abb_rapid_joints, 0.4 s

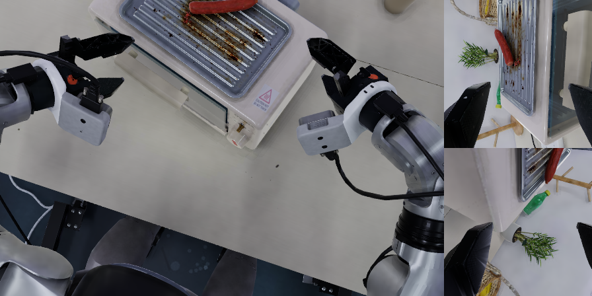R joints -80 -59 35 26 -8 -45 52, 382 -89 239, 51 69 -50, 17 50 85, 70. L joints -24 74 22 -29 -5 9 -69, 293 151 243, 70 -51 -51, -49 17 -85, 70. Camera 127 -47 822, 18 7 -98, 35 -94 0
T_ROB_R: MoveAbsJ [-79.5,-58.8,35.2,26.0,-8.0,-45.4,52.1], vmax, fine, tool0;
T_ROB_R: g_MoveTo 70.3;
T_ROB_L: MoveAbsJ [-24.3,73.6,21.9,-29.4,-5.4,8.7,-69.1], vmax, fine, tool0;
T_ROB_L: g_MoveTo 69.5;

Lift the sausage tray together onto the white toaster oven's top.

Stop;
